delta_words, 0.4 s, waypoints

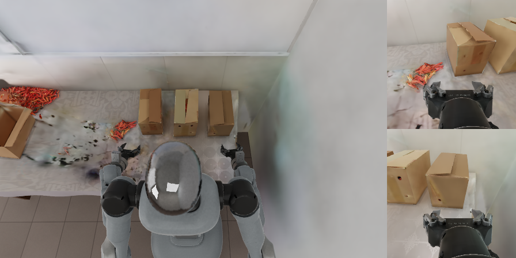R 220 1165 494, -9 57 82, 99 -1 12, 86. L -367 1170 491, 10 59 80, 99 1 -13, 87. Camera 1298, 0 89 45, 100 0 0

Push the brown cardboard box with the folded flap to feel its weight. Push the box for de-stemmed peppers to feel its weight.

R left 30 down 18 away 29 cw 3 close 7 L right 58 down 10 away 29 tipaway 1 ccw 6 close 5
